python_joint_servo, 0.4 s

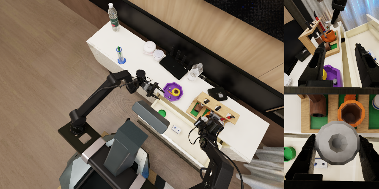R joints 12 95 -59 -13 -6 9, 459 -251 272, 66 12 -74, 4 -99 -12, 56. L joints -17 129 -69 -85 -75 32, 419 42 294, 0 -99 12, -89 -5 -45, 46. Camera 120 -45 1140, 25 21 -94, 64 -77 0
right.servo_j([0.217, 1.660, -1.022, -0.228, -0.104, 0.157])
right.gripper.move(0.056)
left.servo_j([-0.302, 2.252, -1.199, -1.490, -1.311, 0.551])
left.gripper.move(0.046)

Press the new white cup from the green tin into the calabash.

right.servo_j([0.194, 1.657, -0.941, -0.358, -0.178, 0.058])
right.gripper.move(0.015)
left.gripper.move(0.047)
